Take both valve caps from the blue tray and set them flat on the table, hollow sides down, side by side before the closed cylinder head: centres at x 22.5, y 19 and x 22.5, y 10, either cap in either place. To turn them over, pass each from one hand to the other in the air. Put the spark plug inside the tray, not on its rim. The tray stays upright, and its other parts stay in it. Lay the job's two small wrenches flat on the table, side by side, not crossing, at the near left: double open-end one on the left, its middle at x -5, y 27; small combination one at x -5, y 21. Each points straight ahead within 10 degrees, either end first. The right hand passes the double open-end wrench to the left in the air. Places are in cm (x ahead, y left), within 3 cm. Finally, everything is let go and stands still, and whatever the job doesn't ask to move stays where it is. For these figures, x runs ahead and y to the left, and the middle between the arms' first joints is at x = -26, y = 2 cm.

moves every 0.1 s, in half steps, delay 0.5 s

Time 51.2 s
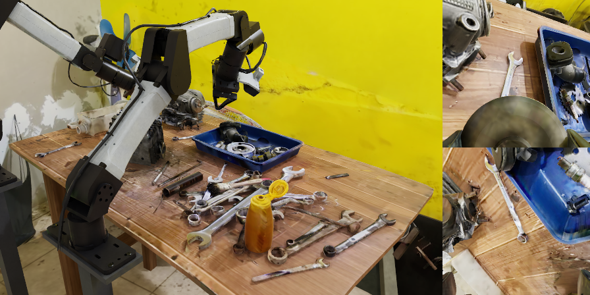C523 R496575524474584547504550413071 L449580546582550529554449433058

R576604469458518459500 L461618528505506535490
R544588477466512472500 L467602517502500527490
R519548483478506482500 L470580513499496520490
R508522489487504490500 L465578507495492521490
R500514490490502496500 L461580504493490521490
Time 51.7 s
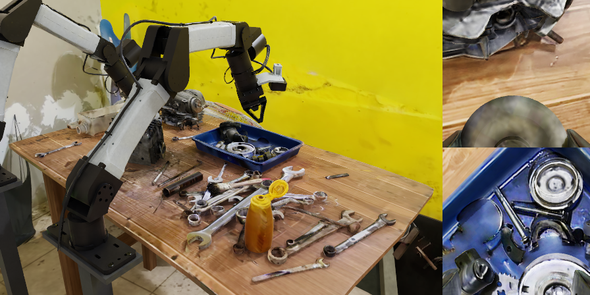C523 R524584515533592521510519402065 L439596559551582526560488421058

R497514491492500499500 L461578504493490521490
R495514493494500499500 L461578504491490521490
R495514495494500501500 L461578502491488521490
R494514497 L465568501491490519490
R496508499 L474544498494492513490
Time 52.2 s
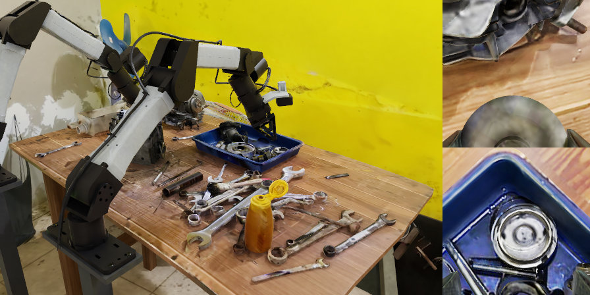C523 R534598512552586503504501400065 L439602562547584527554497416058

R498506500 L486520498497496506490
L494506499
L498504498
hold
hold
